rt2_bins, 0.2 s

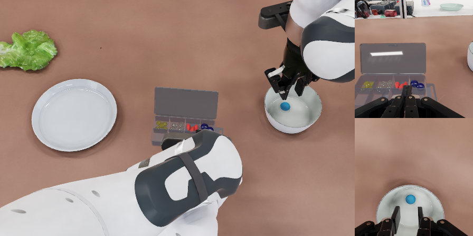R 541 -206 69, 0 0 -100, 36 -93 0, 31. L 447 -14 31, 87 -4 -50, -5 -100 0, 1. Camera -3 -6 854, 51 4 -86, 5 -100 -2

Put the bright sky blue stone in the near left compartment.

0 128 128 124 128 128 128 164 128 128 128 128 128 128 255
